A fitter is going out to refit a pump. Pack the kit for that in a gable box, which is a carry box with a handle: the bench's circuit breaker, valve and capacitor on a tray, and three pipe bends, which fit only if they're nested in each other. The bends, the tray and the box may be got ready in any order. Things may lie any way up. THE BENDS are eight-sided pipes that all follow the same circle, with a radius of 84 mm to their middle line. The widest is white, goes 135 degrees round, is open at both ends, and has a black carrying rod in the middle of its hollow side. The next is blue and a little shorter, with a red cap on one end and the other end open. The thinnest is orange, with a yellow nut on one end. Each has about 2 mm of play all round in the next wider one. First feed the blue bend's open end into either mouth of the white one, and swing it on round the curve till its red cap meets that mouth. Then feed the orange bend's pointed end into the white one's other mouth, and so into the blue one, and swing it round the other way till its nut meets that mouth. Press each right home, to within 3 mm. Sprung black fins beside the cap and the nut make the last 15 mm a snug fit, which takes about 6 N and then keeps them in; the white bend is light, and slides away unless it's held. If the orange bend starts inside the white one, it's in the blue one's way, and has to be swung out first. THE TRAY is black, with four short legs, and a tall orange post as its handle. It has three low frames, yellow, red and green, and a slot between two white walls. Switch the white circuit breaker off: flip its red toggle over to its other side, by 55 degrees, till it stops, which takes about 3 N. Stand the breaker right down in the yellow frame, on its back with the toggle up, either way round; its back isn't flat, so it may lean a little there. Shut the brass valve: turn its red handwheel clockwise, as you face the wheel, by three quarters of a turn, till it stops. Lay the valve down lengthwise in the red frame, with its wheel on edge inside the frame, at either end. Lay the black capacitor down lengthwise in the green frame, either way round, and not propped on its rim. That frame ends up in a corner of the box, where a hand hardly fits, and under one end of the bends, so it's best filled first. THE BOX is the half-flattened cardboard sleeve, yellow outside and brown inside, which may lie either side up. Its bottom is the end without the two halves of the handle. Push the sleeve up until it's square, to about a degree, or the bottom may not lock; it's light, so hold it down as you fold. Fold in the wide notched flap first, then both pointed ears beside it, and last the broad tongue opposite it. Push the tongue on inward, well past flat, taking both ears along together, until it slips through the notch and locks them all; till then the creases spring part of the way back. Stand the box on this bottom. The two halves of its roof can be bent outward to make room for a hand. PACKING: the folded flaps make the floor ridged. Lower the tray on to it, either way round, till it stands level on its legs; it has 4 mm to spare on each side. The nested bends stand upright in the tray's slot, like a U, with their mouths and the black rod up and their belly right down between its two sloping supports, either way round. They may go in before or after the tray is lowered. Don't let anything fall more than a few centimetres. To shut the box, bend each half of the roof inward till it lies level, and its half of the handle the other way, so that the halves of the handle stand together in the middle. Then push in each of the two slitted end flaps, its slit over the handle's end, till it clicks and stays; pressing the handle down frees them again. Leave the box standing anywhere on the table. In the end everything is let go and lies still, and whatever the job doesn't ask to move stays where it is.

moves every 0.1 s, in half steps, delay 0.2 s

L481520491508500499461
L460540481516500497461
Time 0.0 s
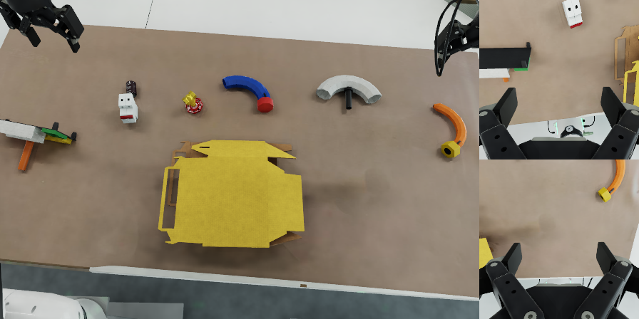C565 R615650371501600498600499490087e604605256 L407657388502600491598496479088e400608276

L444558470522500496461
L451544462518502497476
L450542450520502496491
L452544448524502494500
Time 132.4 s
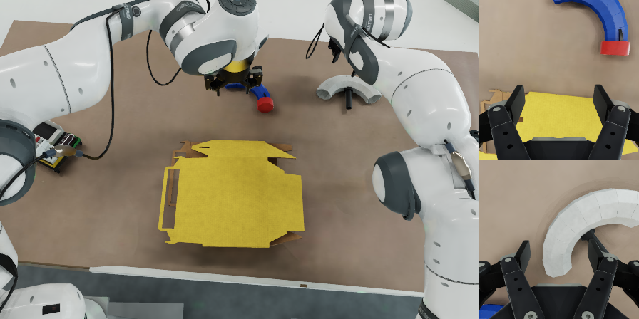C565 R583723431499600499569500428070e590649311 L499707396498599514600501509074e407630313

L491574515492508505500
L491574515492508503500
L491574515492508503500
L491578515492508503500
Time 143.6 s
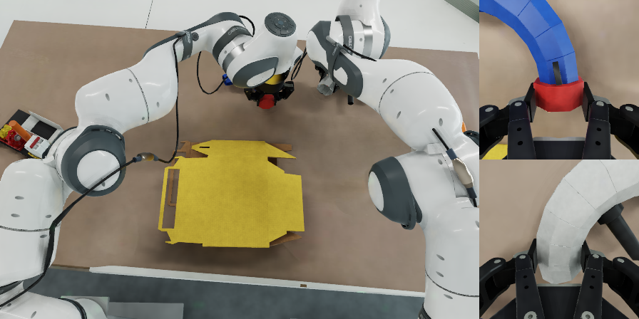C565 R574732423500600500569500428049e586642306 L524732407501599510600499503048e431657324

R456430479505528542490 L471428482493528464490
R452442474506530546490 L462440479495530460490
R446450472506532548490 L458444473497530458490
R442452470506534550490 L460444469499530458490
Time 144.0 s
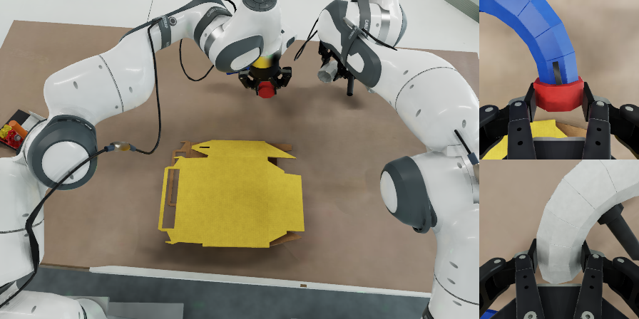C565 R570719424487599503560510421049e588636303 L523718406516599507599485494048e420649324

R439454469504534550490 L463442465501530458490e375460486
R441452468502532550490 L467438466505530458490e382470483
R443450468502532548490 L469434468507530457490
R446450470500532548490 L470430470509528455490
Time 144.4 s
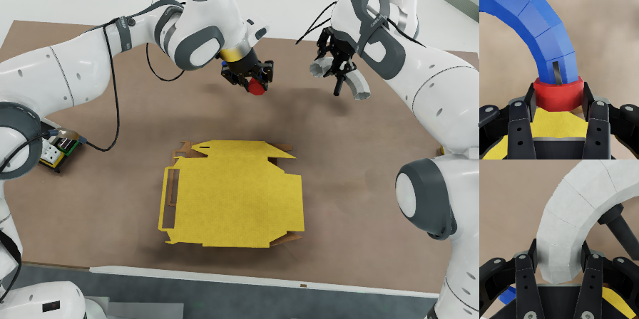C565 R562712423466594509543524413049e591630298 L516710403538592501591463481048e400643324

R446450470498532548490 L472426472508528453490
R448450470498532548490 L474422476508526449490
R450448472496532548490 L480418479510526445490
R452448472494532549490 L483414483510526441490
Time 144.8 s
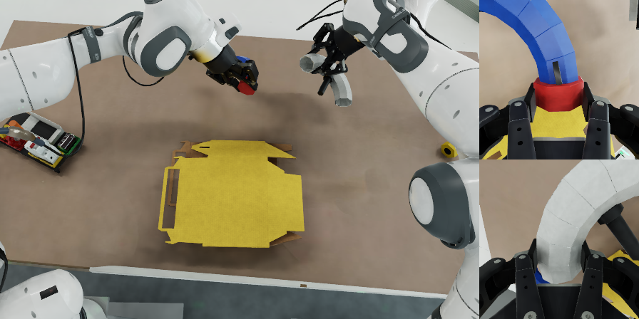C565 R553705421447583514524530408049e594626294 L509703398554584498579448468048e383641321

R454448473492530549490 L483410485509526437490
R456448473492530549490 L483406485509526435490
R456450475490528549490 L481402487511524433490e400614508
R458450475490528549490 L479398490513522433490e408620505
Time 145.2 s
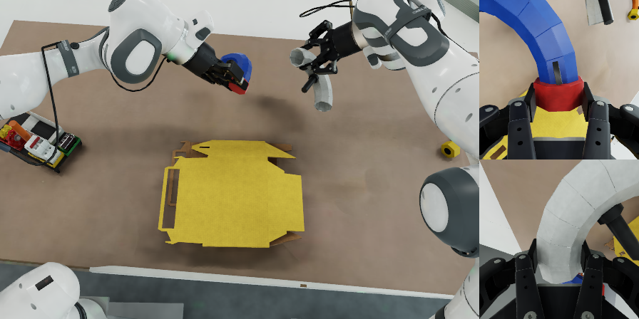C565 R544698419430569518505530405049e595622291 L504695393569572494563435457048e368646319

R458450475488526549490 L473398490515518433490
R460450475486524549490 L471394490515516435490
R460450475486522549490 L467392490515516433490
R460448475484520551490 L463390493517514433490
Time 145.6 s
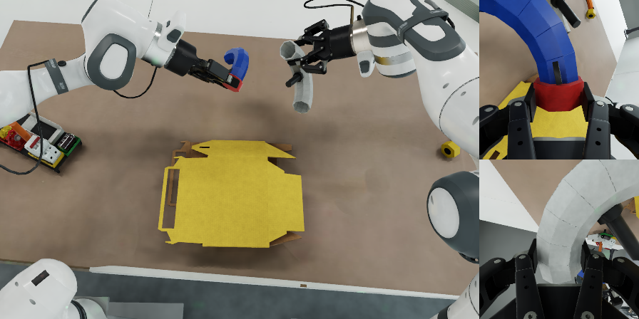C565 R535690417417551522488522403049e596620289 L500687389584553488540425447048e356658318

R462448475484518551490 L462390495517512431490
R464448475482518552490 L458392495517510429490e455626487
R464448475482516552490 L454392496517508429490e463618485
R466448475482514550490 L450396498519506432490
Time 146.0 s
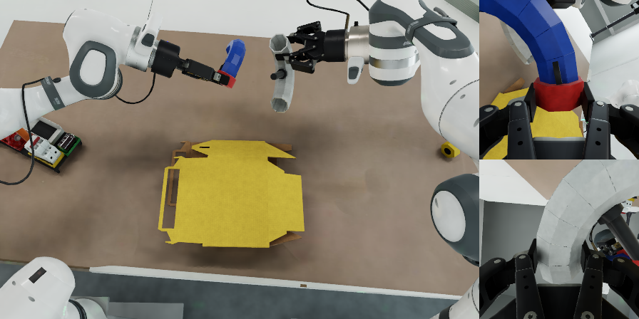C565 R528684415409534525477511403049e597620288 L497678385592535484520422440048e348671317

R464452479482512548490 L450400500519502438490
R465456483482510548490 L450400504517500438490
R469470492484510533490 L459414509512498447490e489578489
R478484500490510521490 L465430517509498457490e491548491
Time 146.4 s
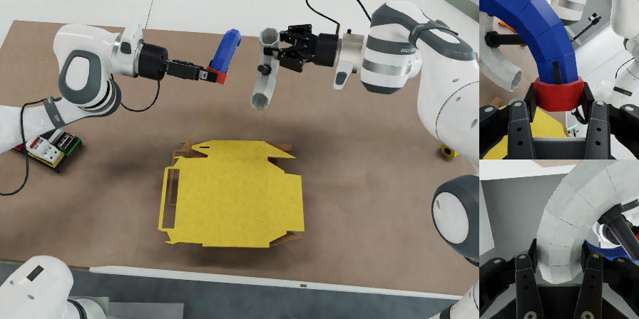C565 R519675413404510526473494404049e597620287 L492668380598509480493425434048e342683314

R485494507493510511490 L470446522508494469490
R489498511496510506490 L474458526508494479490
R493502513496510504490 L476462528507494481490
R493504517496510504490 L478464528507494483490e496486494
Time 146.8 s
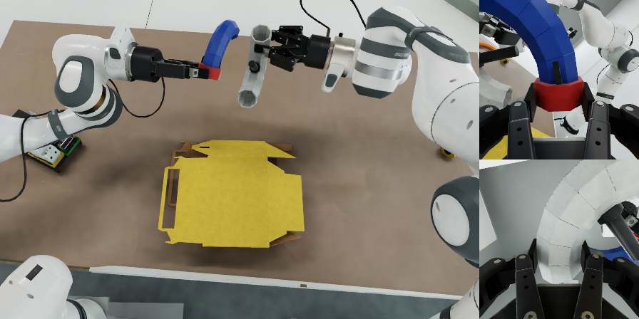C565 R513672411403502526474488404049e596620287 L489662378597494478480429432048e340690312

R492504521496510504490 L478464530505494484490e494474494
R488506525496512504490 L480472530505492490490
R492506525498512502490 L482482531508492497490
R496506524498512502490 L486484533508492499490
